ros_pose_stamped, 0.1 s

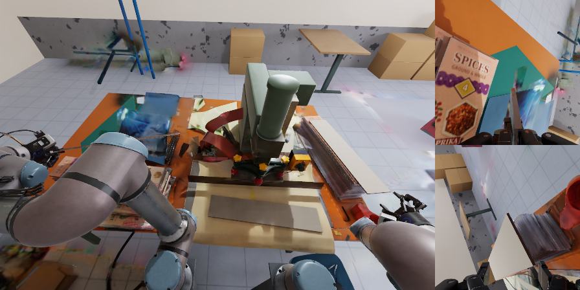R 270 -619 248, 87 -23 -44, -32 41 -85, 63. L 422 796 296, 73 7 -68, 65 21 73, 8. Camera -87 72 920, 68 1 -73, 4 -100 2
right_pose: {position: {x: 0.2698, y: -0.6192, z: 0.2484}, orientation: {x: -0.404, y: 0.745, z: -0.362, w: 0.388}}
right_gripper: {position: 0.0631}
left_pose: {position: {x: 0.4218, y: 0.7960, z: 0.2960}, orientation: {x: 0.565, y: 0.720, z: 0.277, w: 0.291}}
left_gripper: {position: 0.0077}

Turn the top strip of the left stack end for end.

right_pose: {position: {x: 0.2598, y: -0.6355, z: 0.2379}, orientation: {x: -0.470, y: 0.687, z: -0.441, w: 0.336}}
right_gripper: {position: 0.0575}
left_pose: {position: {x: 0.4190, y: 0.8179, z: 0.2877}, orientation: {x: 0.593, y: 0.689, z: 0.273, w: 0.315}}
left_gripper: {position: 0.0000}
